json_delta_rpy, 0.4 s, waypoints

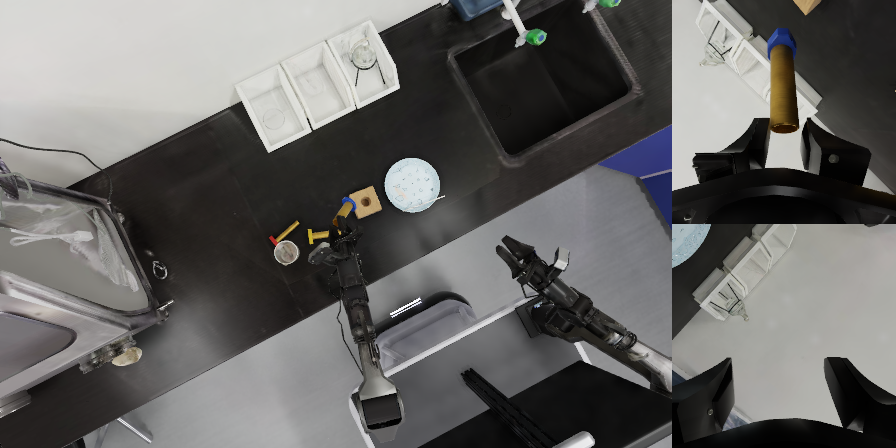R 294 -191 291, 94 32 -7, -16 64 75, 61. L 546 161 200, 86 -23 -45, -17 71 -68, 26. Camera 461 208 1237, 8 -4 -100, -45 -89 0

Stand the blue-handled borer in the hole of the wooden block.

{"right": {"position": {"x": 43.8, "y": 41.1, "z": 22.4}, "rotation": {"roll": 13.0, "pitch": 0.4, "yaw": 1.8}, "grip": 0.68}, "left": {"position": {"x": -20.7, "y": -36.8, "z": 26.3}, "rotation": {"roll": -14.8, "pitch": -7.1, "yaw": 0.9}, "grip": 0.00}}
